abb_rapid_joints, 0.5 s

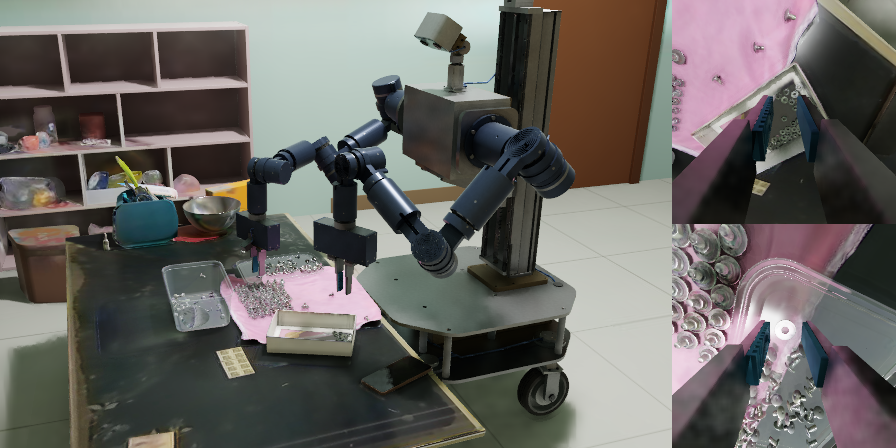R joints 162 -112 31 22 49 -86 -160, 522 -161 23, 3 2 -100, 34 -94 -1, 26. L joints -134 -87 147 -101 -43 119 78, 405 231 120, 1 0 -100, -50 87 -1, 19. Camera 958 1674 848, -33 -88 -34, -94 35 0
T_ROB_R: MoveAbsJ [162.3,-111.9,30.8,22.0,49.2,-85.6,-159.9], vmax, fine, tool0;
T_ROB_R: g_MoveTo 25.9;
T_ROB_L: MoveAbsJ [-134.1,-87.3,147.1,-101.4,-43.4,118.9,77.9], vmax, fine, tool0;
T_ROB_L: g_MoveTo 19.2;

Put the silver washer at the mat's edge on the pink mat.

T_ROB_R: MoveAbsJ [162.6,-112.7,30.6,19.6,49.4,-84.4,-160.7], vmax, fine, tool0;
T_ROB_R: g_MoveTo 25.6;
T_ROB_L: g_MoveTo 18.5;
